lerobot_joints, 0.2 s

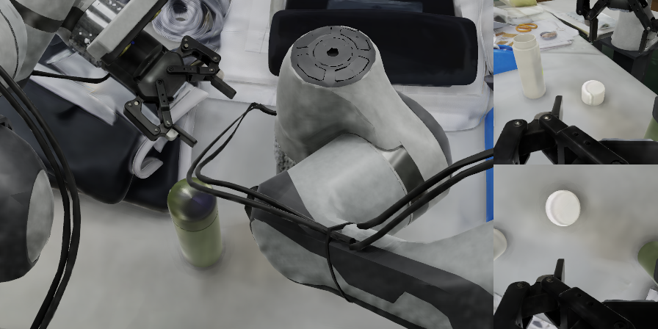R joints 30 -13 2 -147 0 134 11, 364 -78 186, -1 0 -100, -33 94 0, 87. L joints -16 38 13 -94 -61 76 -38, 495 27 203, -58 -75 -30, -79 61 -1, 88. Camera 73 12 956, 42 -3 -91, -6 -100 0
{"right_j1.pos": 29.7, "right_j2.pos": -12.6, "right_j3.pos": 2.0, "right_j4.pos": -147.1, "right_j5.pos": -0.4, "right_j6.pos": 133.9, "right_j7.pos": 11.0, "right_grip.pos": 100, "left_j1.pos": -16.4, "left_j2.pos": 37.6, "left_j3.pos": 13.1, "left_j4.pos": -94.4, "left_j5.pos": -61.0, "left_j6.pos": 76.0, "left_j7.pos": -38.2, "left_grip.pos": 100}

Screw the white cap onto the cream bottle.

{"right_j1.pos": 26.9, "right_j2.pos": -9.1, "right_j3.pos": -0.3, "right_j4.pos": -157.5, "right_j5.pos": -1.4, "right_j6.pos": 148.4, "right_j7.pos": 8.5, "right_grip.pos": 100, "left_j1.pos": -20.7, "left_j2.pos": 47.1, "left_j3.pos": 9.1, "left_j4.pos": -83.7, "left_j5.pos": -62.6, "left_j6.pos": 81.3, "left_j7.pos": -42.5, "left_grip.pos": 100}
